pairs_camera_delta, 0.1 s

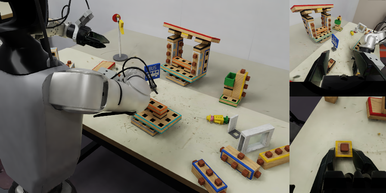R -144 17 921, -66 48 57, 27 -56 78, 31. L -139 -185 921, 94 33 5, -11 44 -89, 49. Camera 541, 0 -83 -55

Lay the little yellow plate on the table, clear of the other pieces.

R: position x=-3 y=-5 z=+0 rotation rx=+0.3 ry=-0.2 rz=+1.2 grip=-31 | L: position x=+0 y=+0 z=+0 rotation rx=+0.1 ry=+0.0 rz=+0.0 grip=+1
